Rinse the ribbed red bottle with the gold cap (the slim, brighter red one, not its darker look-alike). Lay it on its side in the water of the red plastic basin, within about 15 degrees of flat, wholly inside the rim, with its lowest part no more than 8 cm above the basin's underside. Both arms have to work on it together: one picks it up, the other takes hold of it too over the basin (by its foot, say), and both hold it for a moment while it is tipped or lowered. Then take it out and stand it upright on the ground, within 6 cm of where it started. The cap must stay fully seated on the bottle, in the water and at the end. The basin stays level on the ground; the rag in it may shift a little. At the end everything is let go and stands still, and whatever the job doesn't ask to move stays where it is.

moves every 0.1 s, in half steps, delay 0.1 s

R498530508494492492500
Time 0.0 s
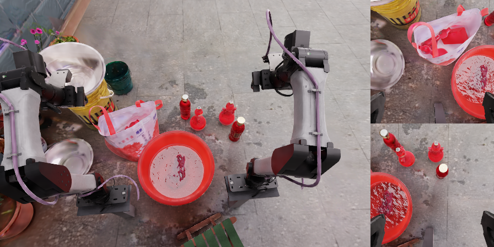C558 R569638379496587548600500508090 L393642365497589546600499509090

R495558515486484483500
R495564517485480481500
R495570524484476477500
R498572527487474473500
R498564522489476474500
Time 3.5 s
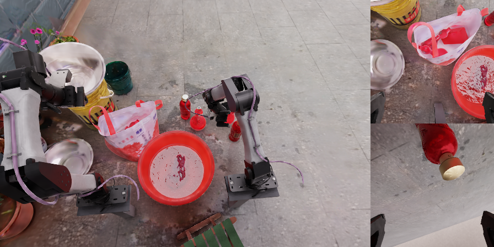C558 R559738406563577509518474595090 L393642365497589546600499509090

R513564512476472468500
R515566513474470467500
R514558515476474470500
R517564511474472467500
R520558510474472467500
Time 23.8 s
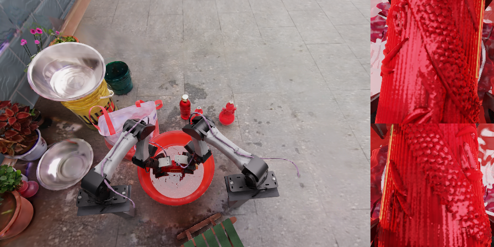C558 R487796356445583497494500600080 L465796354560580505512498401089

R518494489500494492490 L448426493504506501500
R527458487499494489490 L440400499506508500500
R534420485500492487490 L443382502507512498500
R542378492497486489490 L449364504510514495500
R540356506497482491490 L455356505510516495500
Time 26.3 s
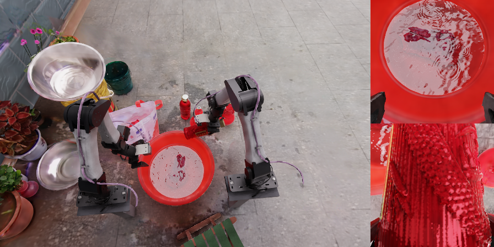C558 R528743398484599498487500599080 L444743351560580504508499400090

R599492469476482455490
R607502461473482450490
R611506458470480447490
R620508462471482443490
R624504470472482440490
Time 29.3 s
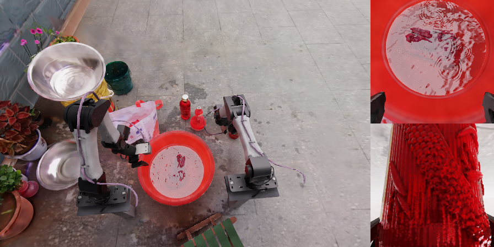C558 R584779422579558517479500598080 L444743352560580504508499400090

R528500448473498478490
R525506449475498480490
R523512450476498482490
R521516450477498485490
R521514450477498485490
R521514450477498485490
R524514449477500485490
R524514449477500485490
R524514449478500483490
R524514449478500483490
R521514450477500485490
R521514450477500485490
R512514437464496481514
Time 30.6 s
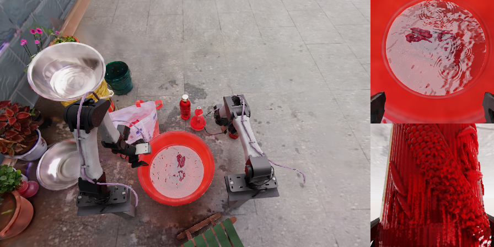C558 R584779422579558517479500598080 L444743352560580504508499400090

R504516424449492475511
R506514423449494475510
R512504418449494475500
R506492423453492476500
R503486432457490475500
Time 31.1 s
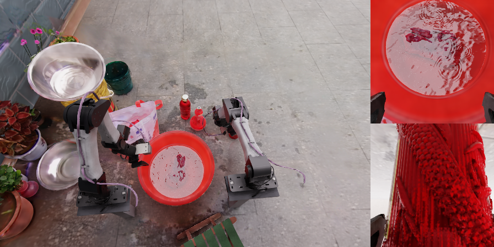C558 R583782421580558515479503598089 L444743352560580504508499400090

R492484435457486475500
R485480437457484475500
R475470436460482474500
R469458437460480474500
R463434449469480476500
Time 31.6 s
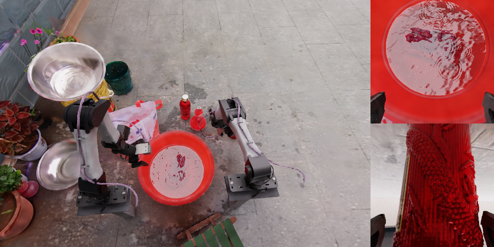C558 R576783418579559518473507596089 L444743352560580504508499400090

R457408471481480480500
R459394498496486486500
R461394518507490492500
R467396513507492492500
R471400493502492492500
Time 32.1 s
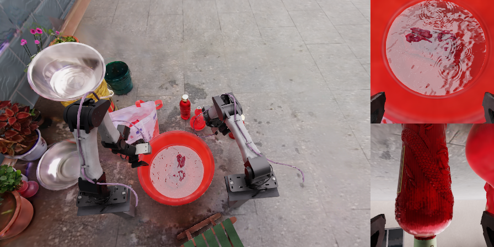C558 R565771422575560530466495594089 L444743352560580505508499400090

R486426477494494486500
R498448470487494481500
R512468466482496478500
R523476457476496476500
R523476457474496476500
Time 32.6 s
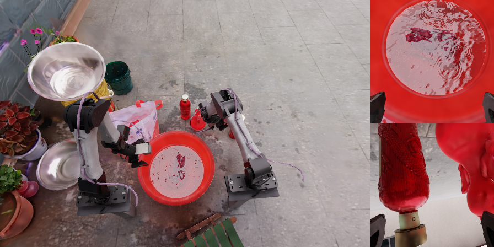C558 R560764425571561535466486593089 L444743352560580505508499400090

R523476457474496476500
R521474464476496476500
R519474472480496477500
R515478477483496480500
R513488479486498485500
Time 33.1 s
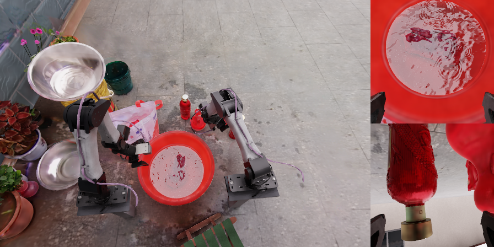C558 R562762422575557533464494593089 L444743352560580505508499400090

R510496480488500490500
R506502485491500495500
R505504491
R501504496
R501504498
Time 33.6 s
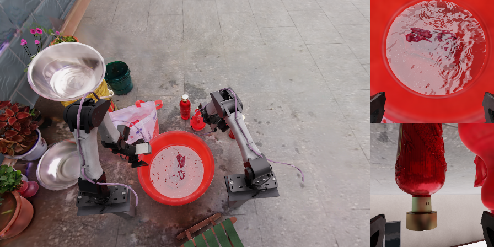C558 R563761419577556530463500593089 L444743352560580505508499400090

R500504500
R500504500
R500504500
R500504500
R500504500
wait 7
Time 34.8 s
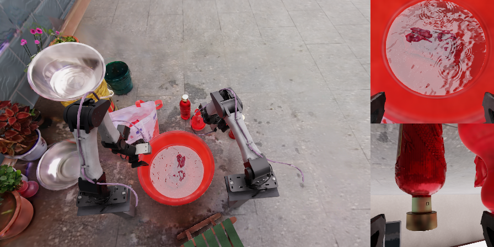C558 R563761420577556531463500593089 L444743352560580505508499400090

hold
hold
hold
hold
hold
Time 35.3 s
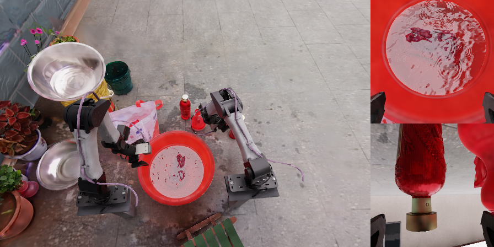C558 R563761420577556531463500593089 L444743352560580505508499400090

hold
hold
hold
hold
hold
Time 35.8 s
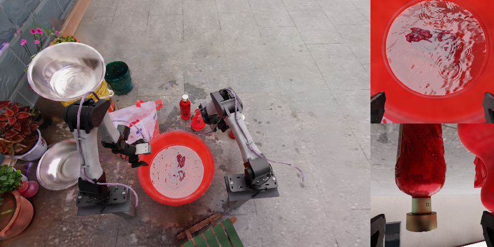C558 R563761420577556531463500593089 L444743352560580505508499400090

done
